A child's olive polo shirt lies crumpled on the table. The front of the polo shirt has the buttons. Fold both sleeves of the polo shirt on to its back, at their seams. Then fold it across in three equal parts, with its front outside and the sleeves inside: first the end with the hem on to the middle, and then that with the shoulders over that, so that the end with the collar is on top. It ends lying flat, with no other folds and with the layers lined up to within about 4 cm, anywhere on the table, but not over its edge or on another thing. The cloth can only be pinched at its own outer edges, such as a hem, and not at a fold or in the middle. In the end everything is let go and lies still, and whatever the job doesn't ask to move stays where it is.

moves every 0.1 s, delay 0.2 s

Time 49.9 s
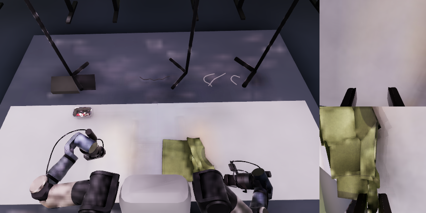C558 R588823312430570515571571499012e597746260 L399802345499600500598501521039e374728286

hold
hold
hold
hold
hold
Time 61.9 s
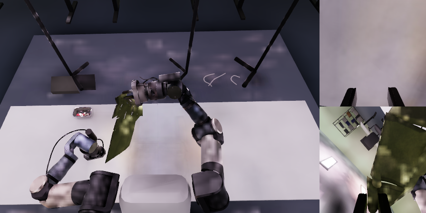C558 R455694385402521500517577438012e557717349 L399802345499600500598501521039e374728286

R536525481500497498490
R544530476500496498490
R548537475502496495490
R548538475505495494490
R547539474505495494490e533523471
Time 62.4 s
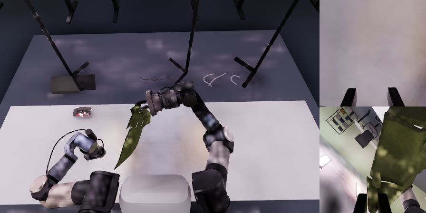C558 R475707375404526493525576440012e573727341 L399802345499600500598501521039e374728286

R546540474505496494490e531523467
R546540474506497494490
R547540474507497493490
R546541473507497493490
R546541473506497493490
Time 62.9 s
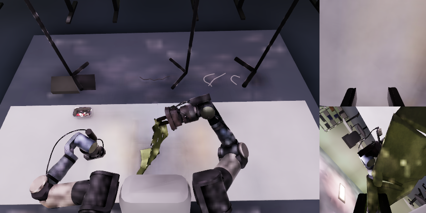C558 R499726362408537489537580453012e590736324 L399802345499600500598501521039e374728286

R546540473506497493490
R546540474506498493490
R546541473506498494490
R546540472506497494490e510508451
R545541473506498493490e507506451
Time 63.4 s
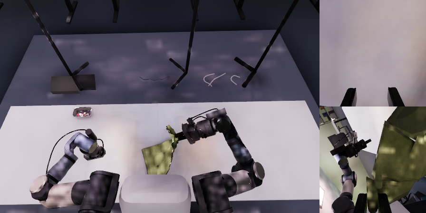C558 R523747349413548491548581467012e602740301 L399802345499600500598501521039e374728286

R544541474506499494490
R545542473506500494490
R545542473506501494490
R544542473505500494490
R544543474505500494490e500490463
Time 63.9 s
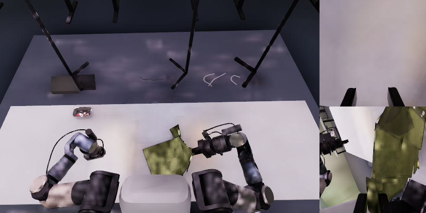C558 R546768336419558496558579480012e605741278 L399802345499600500598501521039e374728286

R544543474505500495490e500488467
R544543473505500494490
R543543474505501495490
R542543474505501496490
R542543474504502496490
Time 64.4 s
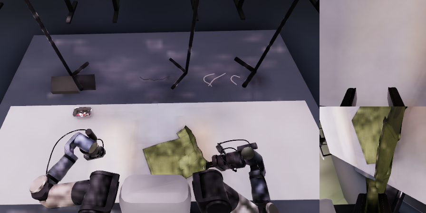C558 R569790324425566503565575491012e604739262 L399802345499600500598501521039e374728286

R541543474504502497490e498499494
R537547477505501497490e498503501
R533550478505501496490
R513542491503501497490
R496534501502501498490
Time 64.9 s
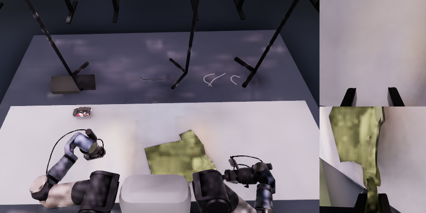C558 R590814312429570512570571499012e601741259 L399802345499600500598501521039e374728286

R494518504
R497505499
hold
hold
hold
